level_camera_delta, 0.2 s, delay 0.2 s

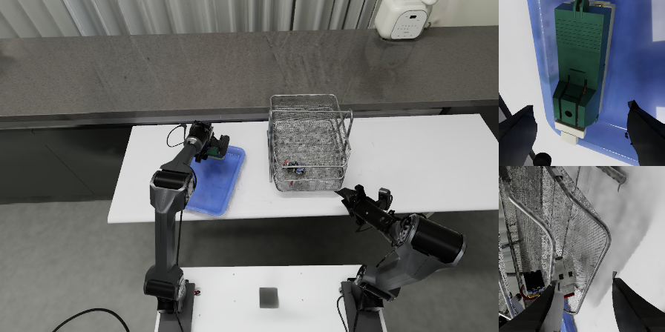R 309 857 460, -43 44 79, 20 90 -39, 36. L -197 880 695, -14 90 41, -25 37 -90, 67. Camera 956, -2 83 56, 100 2 0

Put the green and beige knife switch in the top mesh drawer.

R500500500500500500499 L495521512501499500499
